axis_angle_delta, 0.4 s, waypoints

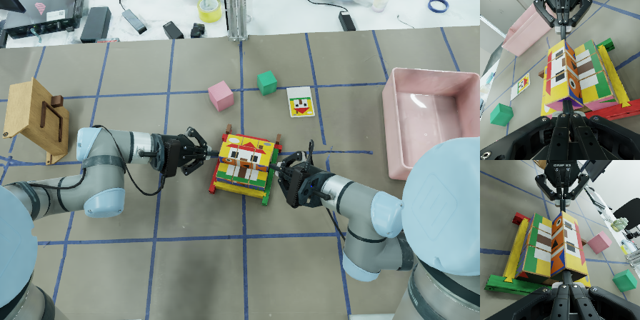R 477 -87 85, 57 64 -52, 78 -23 59, 0. L 522 70 85, 14 -85 -51, -77 23 -59, 1. Camera 177 -20 801, 41 3 -91, -2 -100 -4

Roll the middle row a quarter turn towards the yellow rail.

right position: -0.1 0.2 -1.0; rotation: 0.40 -0.55 0.73 0.4
left position: -0.3 -0.3 -0.9; rotation: 0.98 -0.19 -0.01 0.6; gripper: 0.0
